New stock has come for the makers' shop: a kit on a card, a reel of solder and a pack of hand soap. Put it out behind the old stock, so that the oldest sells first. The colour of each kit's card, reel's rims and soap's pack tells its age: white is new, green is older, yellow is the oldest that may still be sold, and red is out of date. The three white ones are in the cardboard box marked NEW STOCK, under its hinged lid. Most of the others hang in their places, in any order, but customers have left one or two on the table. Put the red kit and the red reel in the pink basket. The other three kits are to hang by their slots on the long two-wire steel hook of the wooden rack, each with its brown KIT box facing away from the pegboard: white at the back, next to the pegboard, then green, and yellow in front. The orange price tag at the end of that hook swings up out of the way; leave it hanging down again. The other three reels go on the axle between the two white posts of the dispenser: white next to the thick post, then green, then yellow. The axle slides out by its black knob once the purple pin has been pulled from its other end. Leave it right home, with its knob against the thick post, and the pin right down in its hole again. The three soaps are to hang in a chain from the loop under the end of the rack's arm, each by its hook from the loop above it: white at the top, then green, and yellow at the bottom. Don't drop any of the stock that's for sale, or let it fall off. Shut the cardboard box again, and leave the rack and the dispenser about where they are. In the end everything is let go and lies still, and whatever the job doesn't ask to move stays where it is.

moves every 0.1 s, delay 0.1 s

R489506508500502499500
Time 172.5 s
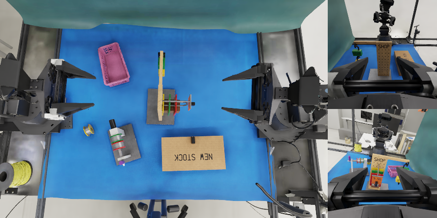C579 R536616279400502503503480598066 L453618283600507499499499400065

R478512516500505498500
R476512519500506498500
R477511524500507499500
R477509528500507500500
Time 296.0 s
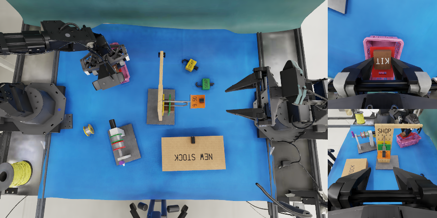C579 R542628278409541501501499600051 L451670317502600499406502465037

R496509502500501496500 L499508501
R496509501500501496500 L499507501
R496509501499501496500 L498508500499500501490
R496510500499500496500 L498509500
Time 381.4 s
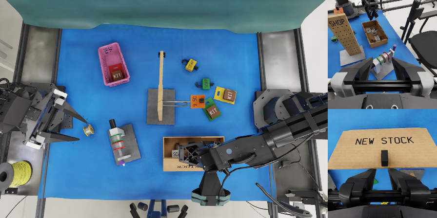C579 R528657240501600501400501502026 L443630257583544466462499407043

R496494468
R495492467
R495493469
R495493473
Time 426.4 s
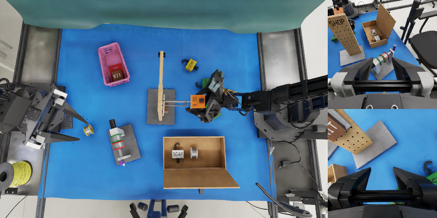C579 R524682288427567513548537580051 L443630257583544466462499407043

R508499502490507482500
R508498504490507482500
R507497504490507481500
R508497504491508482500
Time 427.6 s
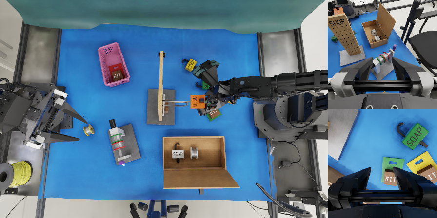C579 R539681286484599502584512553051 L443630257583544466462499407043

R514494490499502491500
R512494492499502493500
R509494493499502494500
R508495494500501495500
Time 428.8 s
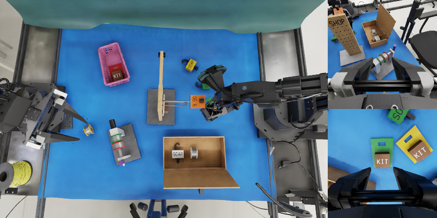C579 R548678281500600500588500548051 L443630257583544466462499407043

R500498499
R500498499
hold
hold
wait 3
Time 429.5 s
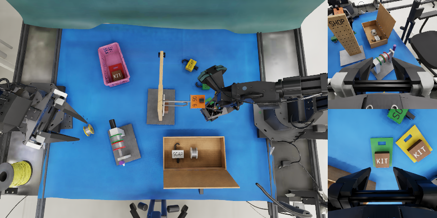C579 R547678281500600501588500548051 L443630257583544466462499407043

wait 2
R501510500
R504519499
R505520499501500499500
R508521499
R508521499
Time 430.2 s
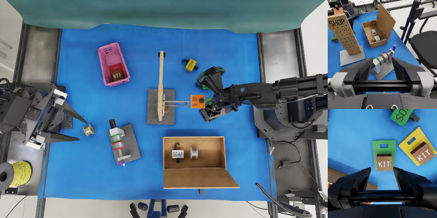C579 R546682281497600502588501548051 L443630257583544466462499407043

R508520500501500498500
R508516500
R508514499
R508514500
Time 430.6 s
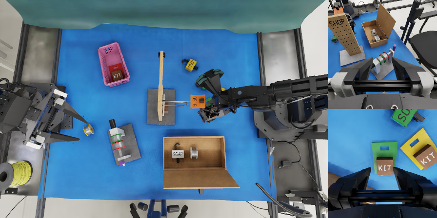C579 R546685281496600503588502548051 L443630257583544466462499407043

R508515500
R508515500
R509514500
R509513500
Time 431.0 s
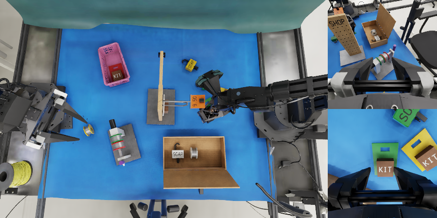C579 R546686281496600503588502548052 L443630257583544466462499407043

R508513500
R507512500
R506511501
R506512501
R507512501
R507512501
R507512501
R507512500
R507512501
R507512501
R507512501
R507505500501500498494
R508498500501500498494
R508499500
R507500500
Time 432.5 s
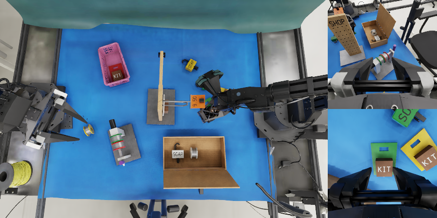C579 R546686281497600503588501548047 L443630257583544466462499407043

R506501500
R505501499
R505502499
R505502500
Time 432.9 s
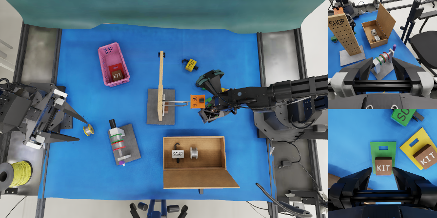C579 R547685281497600503588501548047 L443630257583544466462499407043

R505502500
R505502500
R504502500
R505503500
R505503500
R505503500
R505503500
R505503500
R503502500
R502501500
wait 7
R501505500
R502508500
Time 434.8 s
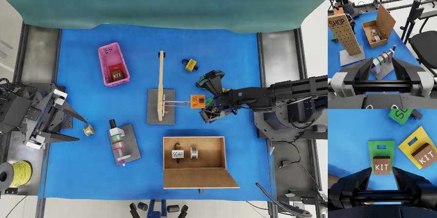C579 R548686281498600503588500548047 L443630257583544466462499407043

R503510500500500499500
R502511500
R500511500
R501509500
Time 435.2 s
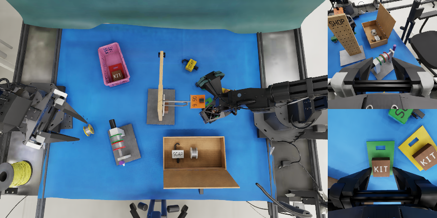C579 R548689281498600504588500548047 L443630257583544466462499407043

R501506500
R501504500
R499502500
R497500500500500501500
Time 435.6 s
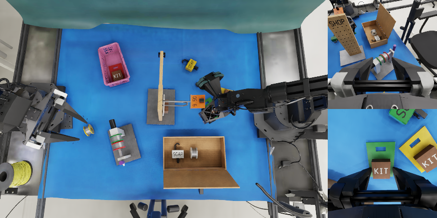C579 R548690281498600504588500548047 L443630257583544466462499407043

R496500500
R497500500
R497500500
hold
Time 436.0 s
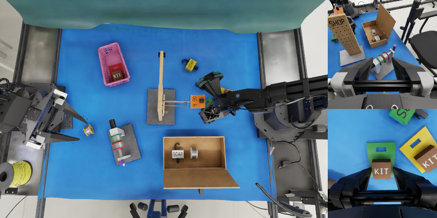C579 R548690281498600504588500548047 L443630257583544466462499407043

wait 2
R499500499500500500492
R498500500500500500492
R499500500500500500484
R498500500500500500484
R499500500500500500484
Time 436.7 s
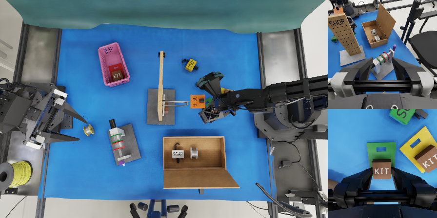C579 R547690281497600504588500548038 L443630257583544466462499407043

R499500500500500500492
R499500500500500500492
R499500500500500500492
hold
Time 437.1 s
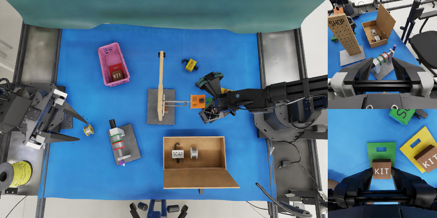C579 R547690281497600504588500548038 L443630257583544466462499407043

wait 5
R494487501501498502490
R490475503501497505490
R479472506502493511490
R472477509503490515490
R470483511504489518490
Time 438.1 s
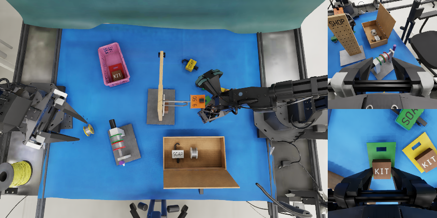C579 R542683282489599505583506555038 L443630257583544466462499407043

R471484511504489520490
R475485509504490521490
R482487508505491520490
R487491505505492520490
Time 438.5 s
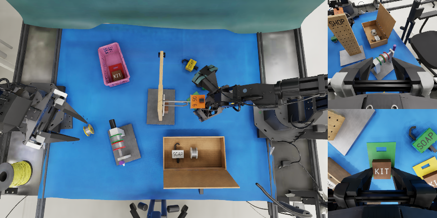C579 R533679284465594507572521566038 L443630257583544466462499407043

R490492504506492520490
R491494504507492520490
R493495504507491519490
R493496504508491520490
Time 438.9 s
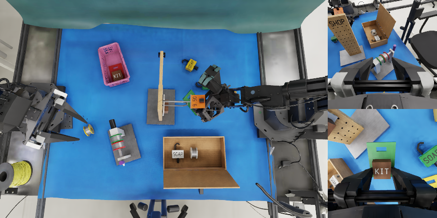C579 R529677285444583509558531575038 L443630257583544466462499407043

R493497504509491520490
R494498505509492519490
R495500504509493518490
R496500504509493517490
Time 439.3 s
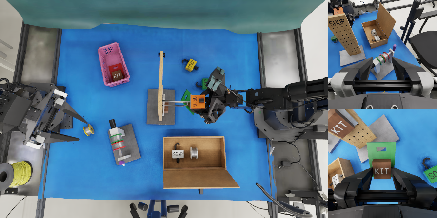C579 R525676286425566509541534585038 L443630257583544466462499407043

R498500502510493517490
R500498500511493517490
R502497498512494517490
R504493497512494516490
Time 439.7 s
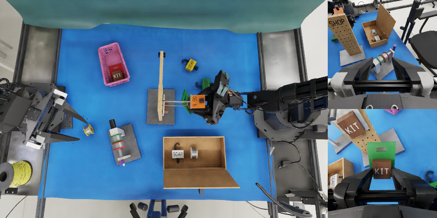C579 R523675285413548509525529592038 L443630257583544466462499407043

R506491495513494516490
R507486493513494516490
R508483491513495517490
R509478492512495517490
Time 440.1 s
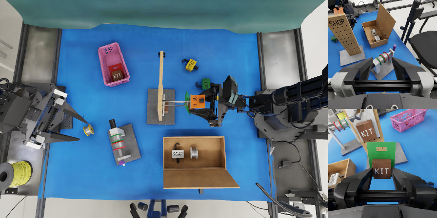C579 R523670283404527507513518597038 L443630257583544466462499407043

R510475493512496517490
R510473494512496516490
R509472493512496516490
R505481495508498511490
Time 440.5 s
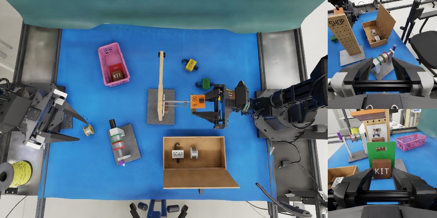C579 R524661281400506504505505600038 L443630257583544466462499407043

R501491498504500507490
R498498499502500503490
R496497501502500503490
R494496501502500503490
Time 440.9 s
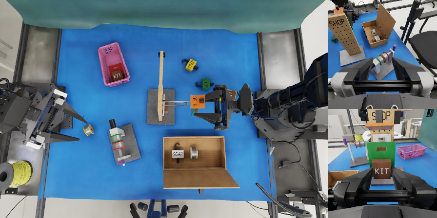C579 R523659279400500503503503600038 L443630257583544466462499407043

R494496502501501504490
R497497502501501503490
R500498502
R501498502
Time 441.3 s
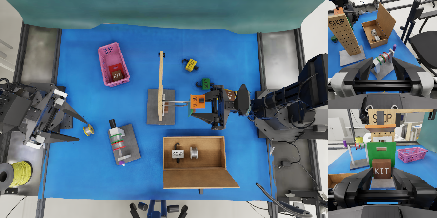C579 R521658279400497503503502600038 L443630257583544466462499407043

R502498502
R502498502
R502498502
R502499502
R502498502
R502498502
R502498502
R502498502
R502498502
R502498502
R502498502
R502499502
R502498502
R502498502
R502498502
R502498502
R502498502
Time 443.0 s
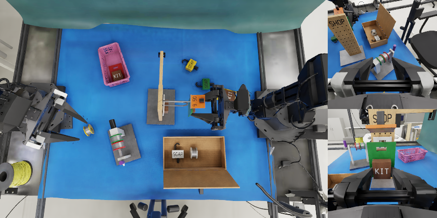C579 R521658279400497503503502600038 L443630257583544466462499407043

R502498502
R502499502
R502499502
R502498502
R502498502
R500496503
R498494503
R498493503
R499494503
R501496502
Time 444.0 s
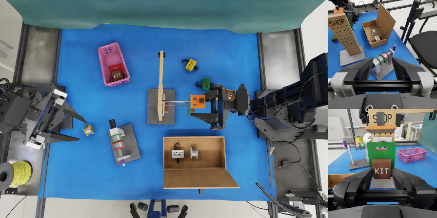C579 R520658279400498503503502600038 L443630257583544466462499407043

R501497501
R501497501
R501498501
R501498500
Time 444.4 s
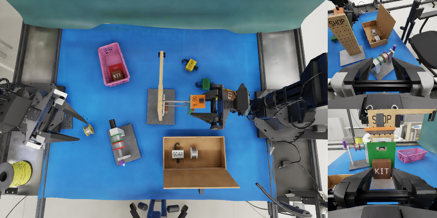C579 R520658280400497503503502600038 L443630257583544466462499407043

R501498500
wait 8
R500499502
R499499502
R496499502
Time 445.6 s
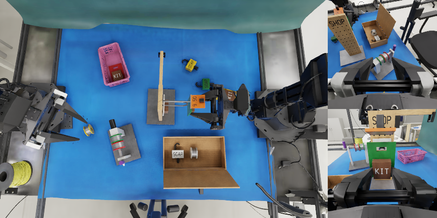C579 R520657279400497503503501600037 L443630257583544466462499407043

R493499503
R491500503
R491501503501501500490
R492504503
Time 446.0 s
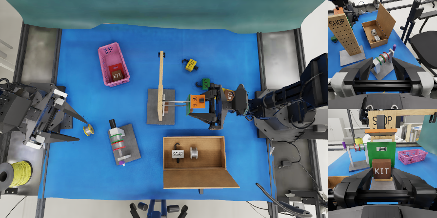C579 R518657279400496503503501600037 L443630257583544466462499407043

R492506502
R491506503
R491506502
R487504503
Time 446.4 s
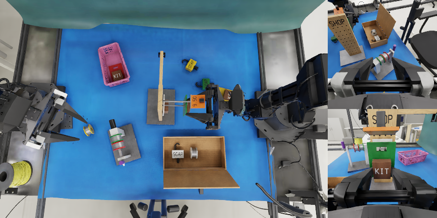C579 R516658280400496503503500600037 L443630257583544466462499407043

R482503503
R479501503
R480500503
R484500503
